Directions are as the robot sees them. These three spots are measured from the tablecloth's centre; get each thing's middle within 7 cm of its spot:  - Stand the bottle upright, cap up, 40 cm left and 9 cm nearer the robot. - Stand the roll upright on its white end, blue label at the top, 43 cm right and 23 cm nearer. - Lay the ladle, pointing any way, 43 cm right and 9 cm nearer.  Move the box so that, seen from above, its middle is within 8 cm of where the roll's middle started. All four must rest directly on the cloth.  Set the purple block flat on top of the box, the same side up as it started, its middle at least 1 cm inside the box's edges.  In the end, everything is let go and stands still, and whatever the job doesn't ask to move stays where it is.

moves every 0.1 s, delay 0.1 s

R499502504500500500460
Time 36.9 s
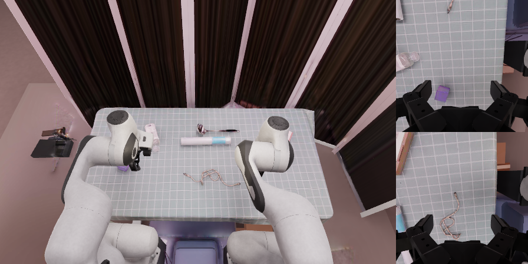C558 R567744355498600498491498400085e561657238 L441742363501600502496502400085e435659243

R498503508500500501460
R495508519500499501460
R491513530500498502473
R486521547499497504489
R480528560498496506500
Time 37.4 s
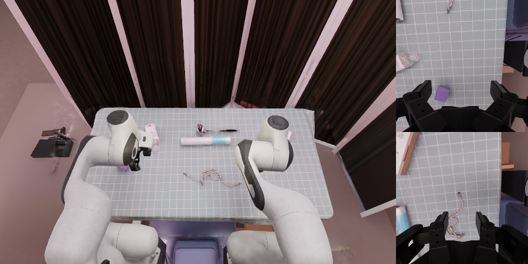C558 R567744359498600501491501400041e561656242 L441742363501600502496502400085e435659243

R476534573497496507500
R474538581496495507500
R473541586496495507500
R473541589497494507500
R474541589497494507500
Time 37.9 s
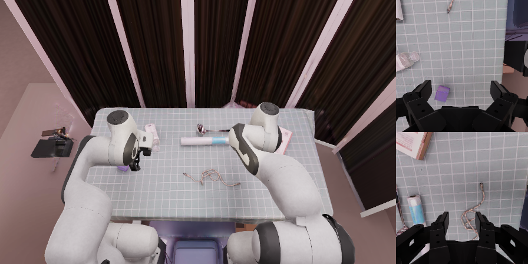C558 R560754382491600501495501400040e562651269 L441742363501600502496502400085e435659243

R474540589498495508500
R474539589498495508500
R474538589499495507500
R474539588499495507500
R473539588500494507500
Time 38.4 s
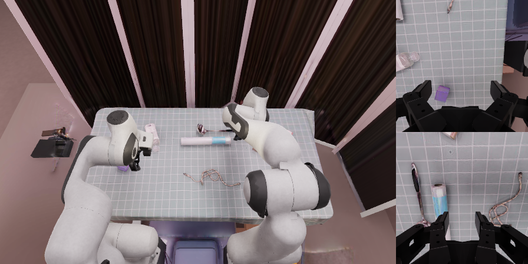C558 R553767412483599500500500400040e562656302 L441742363501600502496502400085e435659243

R473542582499495507500
R473544575499495507500
R475546561499496506500
R477546550499496505500
R481541534499497504500
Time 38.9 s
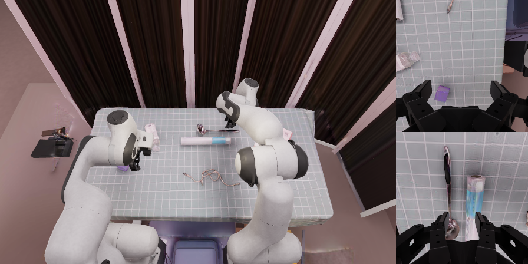C558 R545781438478597500504501400040e561671327 L441742363501600502496502400085e435659243

R484536523499497504500
R488527514499498503500
R490519509
R493511507
R494506506
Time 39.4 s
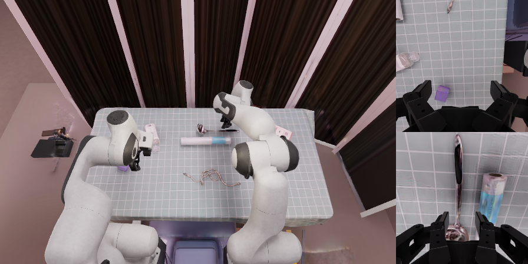C558 R541792444476597498506499400040e560681336 L441742363501600502496502400085e435659243

R494504505
R495504504
R495504504
R495505503
R495505503
R495505503
R495505503
R495505503
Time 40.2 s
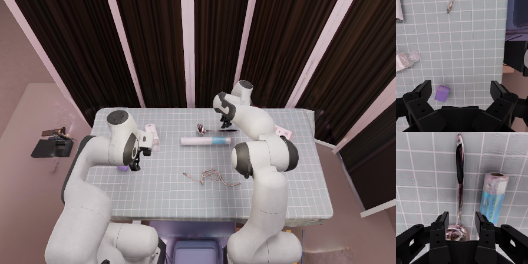C558 R541792444476597498506499400040e560681337 L441742363501600502496502400085e435659243

R496505503
R497504503
R498503502
R499501502
hold
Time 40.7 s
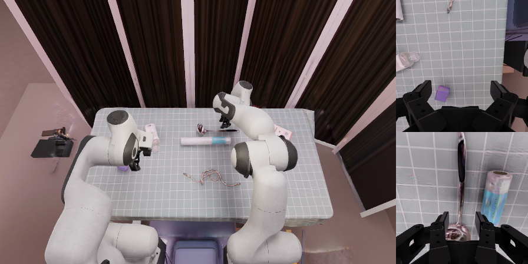C558 R540793445474597498507499400040e560683338 L441742363501600502496502400085e435659243

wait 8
R499503499
R498507499
R495519499
R492531499
R493529499
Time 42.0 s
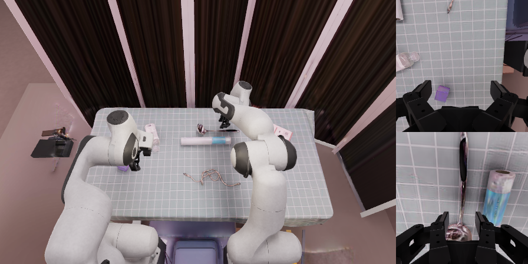C558 R539795445474597498507500400040e559684339 L441742363501600502496502400085e435659243

R493531498
R494527499
R494523499
R494520500
R495513500
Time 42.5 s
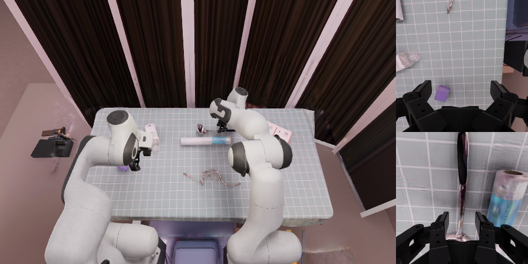C558 R537805445475597498506499400040e558688341 L441742363501600502496502400085e435659243

R496511501
R496510501
R496510502
R495511502
R495512502
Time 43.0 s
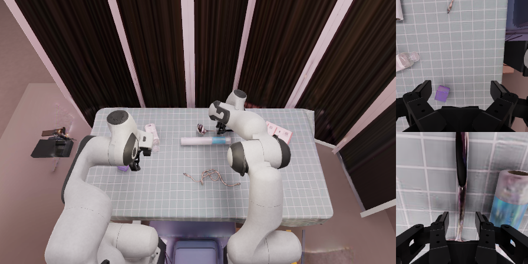C558 R536809444475597498506499400040e558690343 L441742363501600502496502400085e435659243

R495511502
R495510502
R496507502
R497504503
R497502503
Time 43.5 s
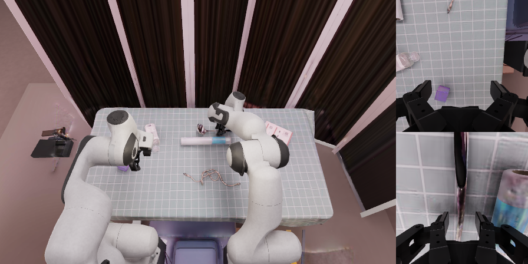C558 R535812444475597498506499400040e557691343 L441742363501600502496502400085e435659243

R497501503
R498501502
R498502502
R498502502
R498502502
R498502502
R499502501
R499502501
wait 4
R500500501500499501460
R500500501500499501460
R500500501500499501463
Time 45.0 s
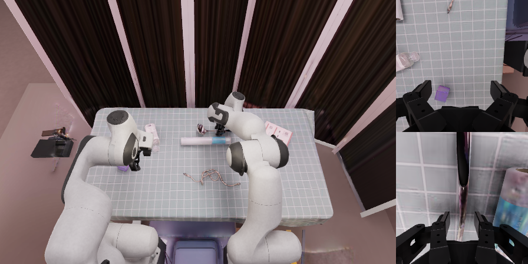C558 R534813445475597498507500400030e557692344 L441742363501600502496502400085e435659243

R501500500500500500478
R501500499500500500490
R501500499500500500490
R501500499500500500490
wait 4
R502496499
R502493499
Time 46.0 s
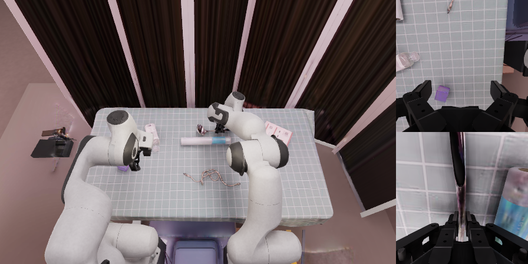C558 R534813445474597498507500400010e557692344 L441742363501600502496502400085e435659243

R504483497
R507473494
R515457487500497500490
R523444479499496500490
R536436465498494500490
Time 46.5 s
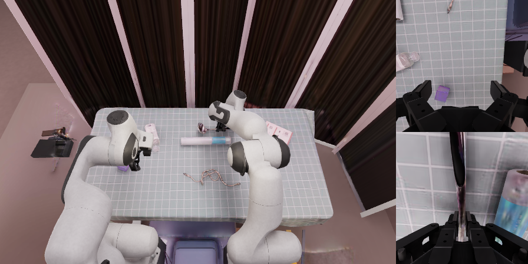C558 R536809446474597499508502400010e559690342 L441742363501600502496502400085e435659243

R545433455498493499490
R553439445498492499490
R557446439498491498490
R561460434498491498490
R563470432498491497490
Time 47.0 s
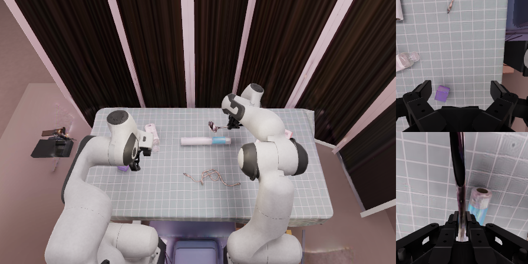C558 R553789436473596498517502401010e565675331 L441742363501600502496502400085e435659243

R566482430497491497490
R568489429497491497490
R568492429497491497490
R568493430498491498490
R567493431498491498490
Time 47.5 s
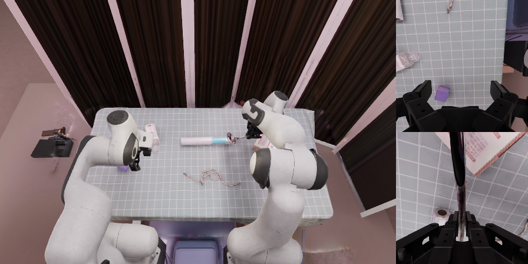C558 R577785416474596494527502404010e571665318 L441742363501600502496502400085e435659243

R566492431498490498490
R563497433498490498490
R560503435498491498490
R556515439498491498490
R553525442498491498490
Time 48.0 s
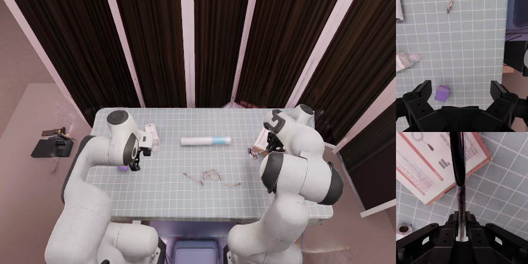C558 R603787396475596492538502407010e577661311 L441742363501600502496502400085e435659243

R548536448498491498490
R544544454498492498490
R535547464498493498490
R528547472498494498490
R517540481498496498490
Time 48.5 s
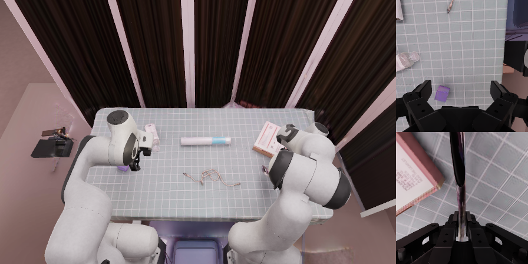C558 R620800380477597490546502411010e583663311 L441742363501600502496502400085e435659243

R510533488498497498490
R504522493
R502514496
R501507497
R501503498
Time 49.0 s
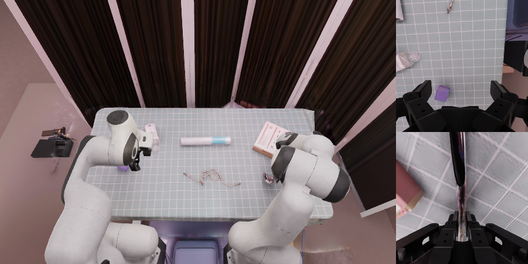C558 R623812376478597488549500413010e586667317 L441742363501600502496502400085e435659243

hold
hold
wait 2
R501500499499500500530 L500502503500502501500
R501500499499500500530 L500504506501503501500
R501500499499500500530 L499510516502508503500
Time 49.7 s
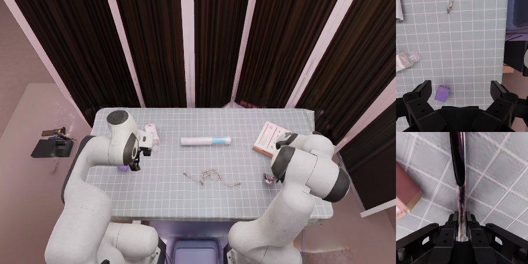C558 R623812376478597488549500413016e587668317 L441742363501600502496502400085e435659243

R500500499499500500518 L499516524503513505500
R501500499499500500506 L498527536503520508500
L498536546504525511500
R501497499 L498544555504530513500
R501494499 L499548561504533514500
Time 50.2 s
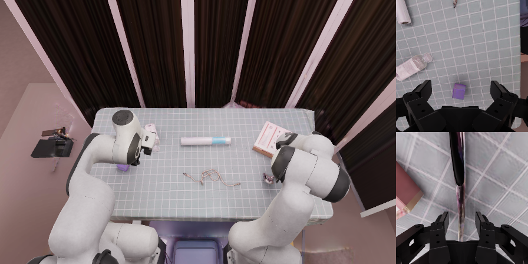C558 R623812376478597488549500413040e587667317 L440746373495599511478510403085e435656250

R502484500 L499550564504535514500
R502475500 L499549566504535514500
R495463500 L499547569505535514500
R489453499499502501500 L499545570505535514500
R474448498498504501540 L497545571505535514500
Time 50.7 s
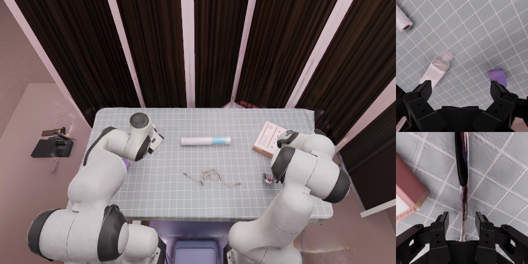C558 R623808378478597488549501413040e586666315 L441762395486596525438511422085e437650275

R461446498498506501540 L494546571505535514500
R441451497497508502540 L492549569505532513500
R426457496497509503530 L492551566505529512500
R414463494497511504518 L492553557503524510500
R409467494498512505505 L494553550503519507500
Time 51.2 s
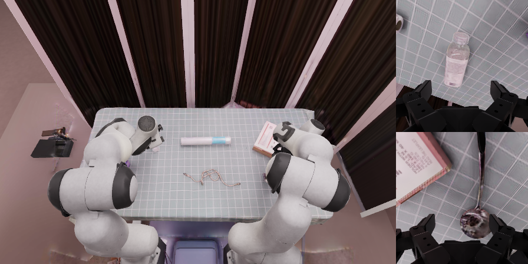C558 R609793382474596488544501410082e578659307 L440776417484590540411504455085e437653302

R408469495498513505500 L496547540502512505500
R410470496498513505500 L497542532501507503500
R415472503498513505500 L499531523501503502500
R419475509498513505500 L501522517
R425481521498513506500 L502513511
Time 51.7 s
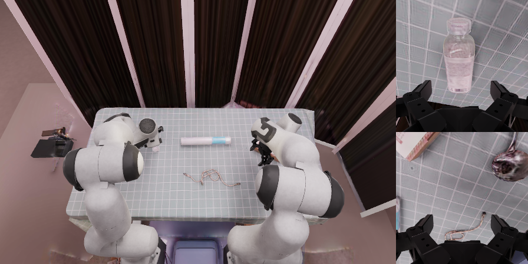C558 R577784386467594491532502405085e569655299 L438791428485589543405500467085e437661321

R430486531497513506500 L501507508
R436492545497513506500 L501504506
R440497558497513505500 L500504505
R441504567497513506500 L500504504
R441509571497513506500 L500505504
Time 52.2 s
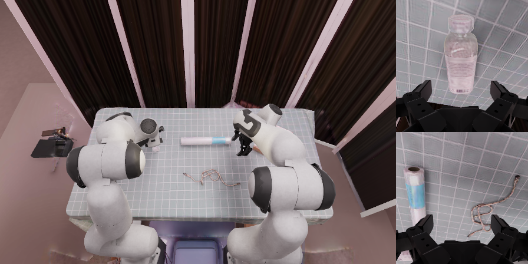C558 R552778399461592494520502402085e565656303 L438792429485588544405500468085e438663323

R444516568497512506500 L500505504
R447520563497512505500 L501505504
R453525552497510505500 L501505504
R459527542497509504500 L501505504
R468527529497507503500 L501505504
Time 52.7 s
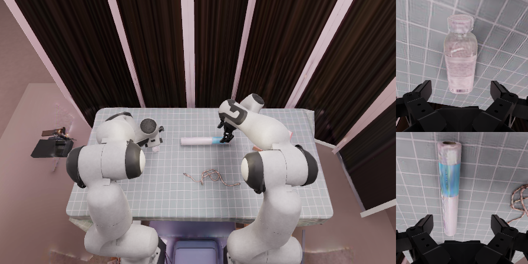C558 R533784421456590498508502400085e564665320 L438792429485588544405500468085e438663323

R476526520498505502500 L501505504
R484519512499504502500 L501505504
R489513508499504502500 L501505503
R492505505499504502500 L500503502
R494500504499503501500 L500502501
